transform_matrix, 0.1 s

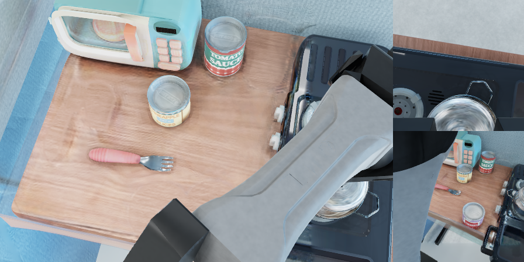R 324 -218 122, 5 -34 -94, -99 -16 0, 14. Camera 88 -78 747, 37 8 -92, 21 -98 0
matrix: 0.154 -0.987 0.052 0.324 -0.928 -0.163 -0.336 -0.218 0.339 0.004 -0.941 0.122; gripper: 0.014

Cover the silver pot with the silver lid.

matrix: 0.168 -0.985 0.038 0.320 -0.931 -0.171 -0.323 -0.217 0.325 0.019 -0.946 0.109; gripper: 0.000
